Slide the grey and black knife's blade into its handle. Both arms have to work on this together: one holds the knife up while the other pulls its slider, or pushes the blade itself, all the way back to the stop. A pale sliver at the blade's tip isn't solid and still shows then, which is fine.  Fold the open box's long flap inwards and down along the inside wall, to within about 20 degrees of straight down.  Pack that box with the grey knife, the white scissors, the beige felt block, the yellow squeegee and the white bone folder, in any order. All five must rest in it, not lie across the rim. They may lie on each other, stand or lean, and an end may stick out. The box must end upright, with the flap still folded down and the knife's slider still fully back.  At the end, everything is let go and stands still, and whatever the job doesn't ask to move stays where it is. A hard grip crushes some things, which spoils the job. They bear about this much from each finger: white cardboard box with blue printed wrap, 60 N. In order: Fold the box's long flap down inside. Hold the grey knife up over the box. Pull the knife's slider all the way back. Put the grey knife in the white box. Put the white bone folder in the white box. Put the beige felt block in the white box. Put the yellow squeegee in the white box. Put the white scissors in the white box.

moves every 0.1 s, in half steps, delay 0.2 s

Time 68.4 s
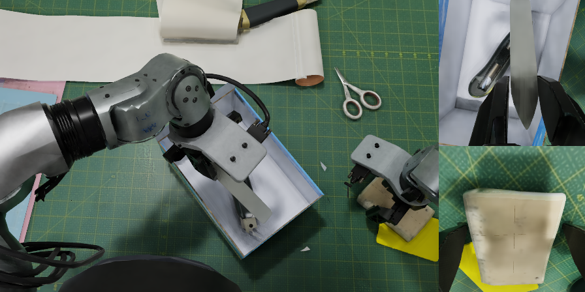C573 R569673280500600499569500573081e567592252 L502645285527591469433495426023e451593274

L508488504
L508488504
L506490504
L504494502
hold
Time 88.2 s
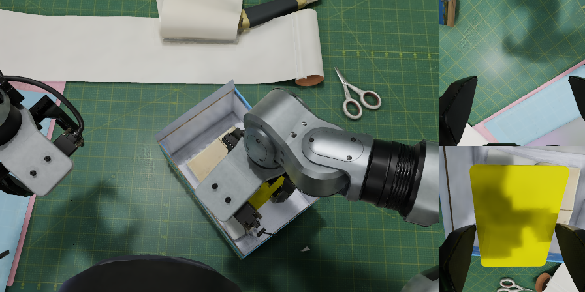C573 R513642282495600493433502575066e555587263 L448639285519597482433499426081e420590250

R500542500
R502576498
R504594498498500500490
R504588500
R504572504
R504552502
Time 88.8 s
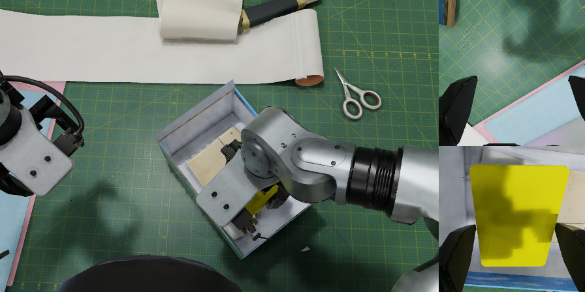C573 R513656282494600493434502575066e554593265 L448639285519597482433499426081e420590250

R504542500
R504526498
R502514498
R502506496
R502506496
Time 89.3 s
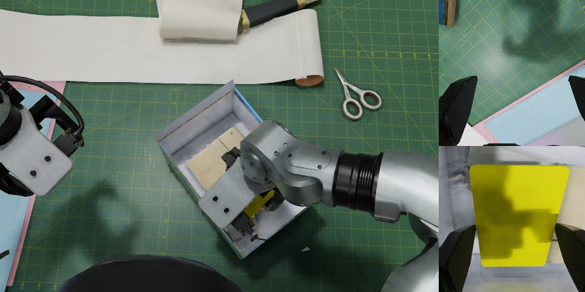C573 R513663283494600494434501575066e553598266 L448639285519597482433499426081e420590250

R504506494
R504506494
R502504496
hold
hold
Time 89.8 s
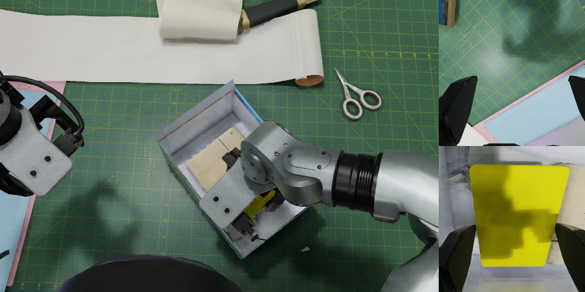C573 R513664282494600493434501575066e553598266 L448639285519597482433499426081e420590250

hold
hold
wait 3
R500500500500500500514
R500500500500500500513
R500500500500500500509
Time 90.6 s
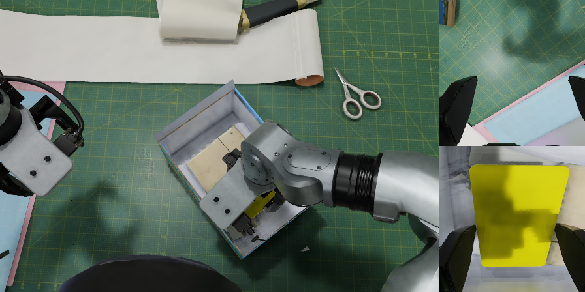C573 R513664282494600493434502575068e553598266 L448639285519597482433499426081e420590250

hold
hold
hold
R500480500
R500458500
R500430500
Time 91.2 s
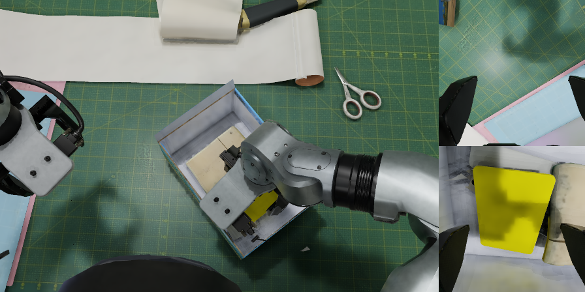C573 R514663282495600493434501575077e553597265 L448639285519597482433499426081e420590250

R496414496
R500418498496506502500
R504430502496510502500
R517450513494526504500
R529464522494540504500
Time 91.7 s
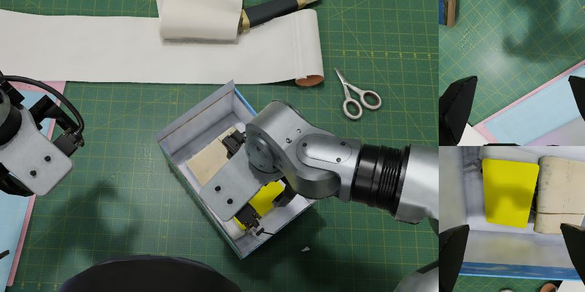C573 R515648283495600494436501577077e556590263 L448639285519597482433499426081e420590250

R536478532494550506500
R538486536496552508500
R542492540497556510500
R545494541499560510500
R551500547501568512500
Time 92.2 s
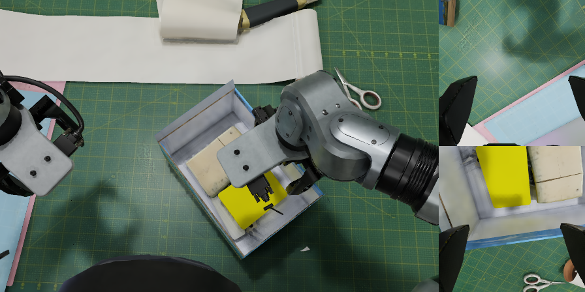C573 R523644289489599492464503593077e559589260 L448639285519597482433499426081e420590250

R555504551501574512500
R559512555501578512500
R560518556503578512500
R562528556505578512500
R562534556507578514500
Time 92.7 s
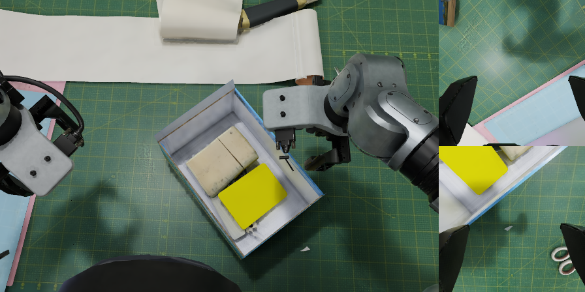C573 R535647299480598500516503599077e561592259 L448639285519597482433499426081e420590250

R562542558509576511460
R562546558511576511460
R555542553511568509460
R553536547508562508477
R544528539508552506489
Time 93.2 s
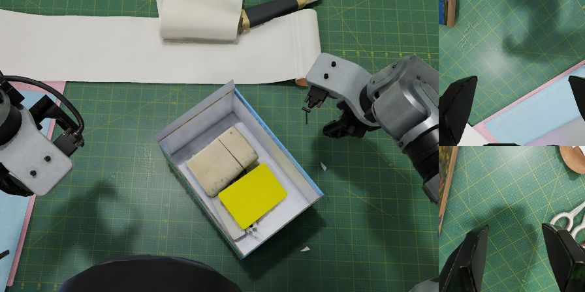C573 R547658309478596516565502576032e560599260 L448639285519597482433499426081e420590250

R540528532506546504500
R534532524506534504500
R527538518504526504500
R519534513504516502500
R516528507504510500500
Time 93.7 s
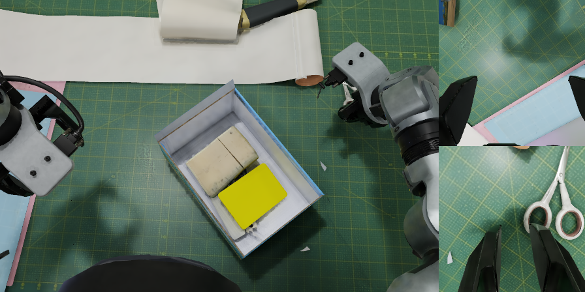C573 R554667315481595526584502554022e556606263 L448639285519597482433499426081e420590250

R510514505
R506504504
R504498504
R504496502
R504496502
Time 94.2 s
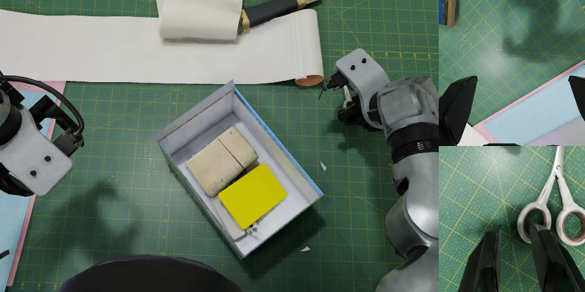C573 R555671316482594527586502551022e553609264 L448639285519597482433499426081e420590250

R504498502
hold
hold
hold
hold
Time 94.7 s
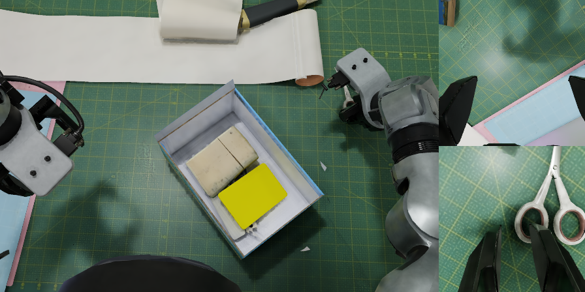C573 R556671316482594528586501550022e553609264 L448639285519597482433499426081e420590250

hold
R502502504
R502508506502502498500
R502510504
R504510502
R504512500
R504516498
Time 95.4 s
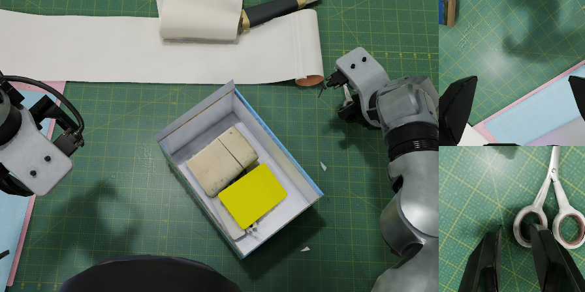C573 R555672317483594529587500550022e552610265 L448639285519597482433499426081e420590250

R506516496
R504516496
R504514496
R504516494
R504518492
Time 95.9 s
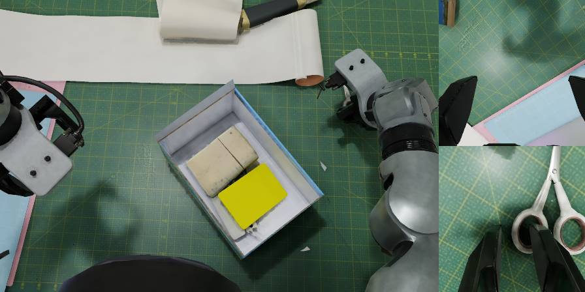C573 R556674318483594530587500550022e550611265 L448639285519597482433499426081e420590250

R500500500500500500500
R500500500
R498502496
R498504498
R504502498
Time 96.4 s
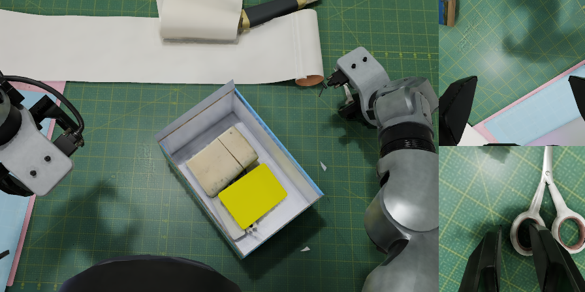C573 R555673319482593531587500550022e548611266 L448639285519597482433499426081e420590250

R504502498
R504502498e508500498
Re510500495
Re510500495
R498502498e510498495
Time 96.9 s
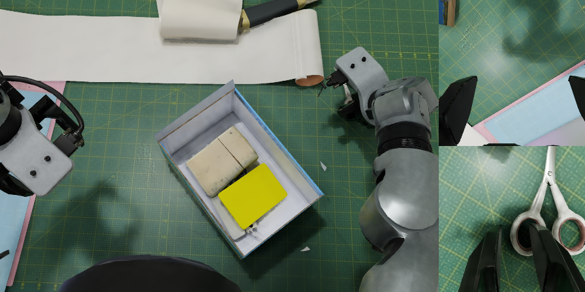C573 R556673319483594531587499549022e547611266 L448639285519597482433499426081e420590250

Re510498495
Re510498495
Re512498495
Re512496495
Re512496495
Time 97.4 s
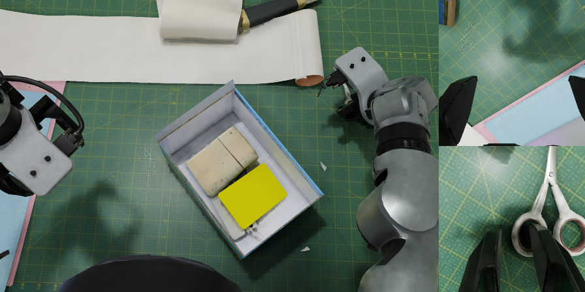C573 R556674319483594531587499550022e547612266 L448639285519597482433499426081e420590250

Re510496495
Re510496497
R500490498e525496488
R500478498502500500500e537492484
R502474496512496507500
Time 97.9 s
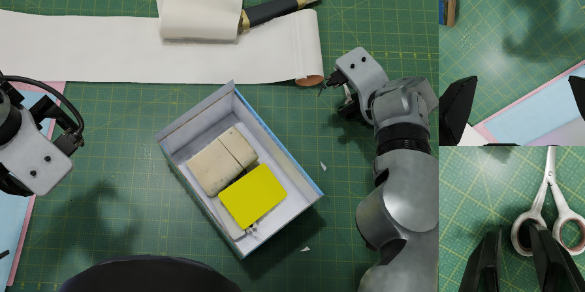C573 R557673318483594530587500549022e550612265 L448639285519597482433499426081e420590250

R498476496521492515500
R492488498523490517500
R486492505521490517500
R485492509517494511500
R486494507508498508500
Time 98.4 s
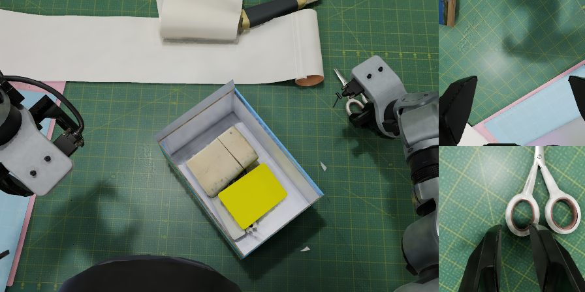C573 R559672316478590538586499552022e559612258 L448639285519597482433499426081e420590250

R488494507504498506500
R494494506
R496492506
R498492506
R500494506
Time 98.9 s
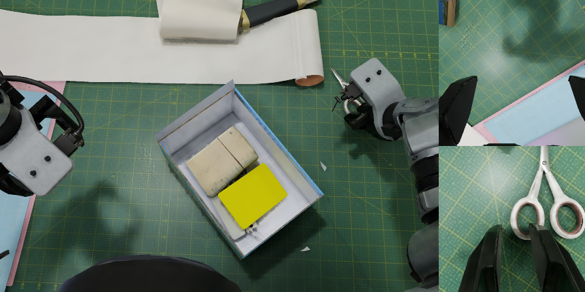C573 R558672316474588540585500553022e561613257 L448639285519597482433499426081e420590250

R498494504
R500496504
hold
hold
hold
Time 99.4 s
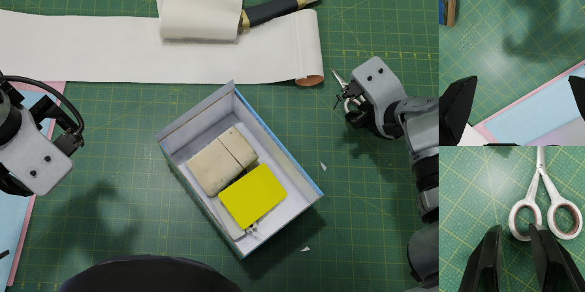C573 R558671317474587541585500553022e561613257 L448639285519597482433499426081e420590250

hold
hold
hold
hold
R494502500500494500500
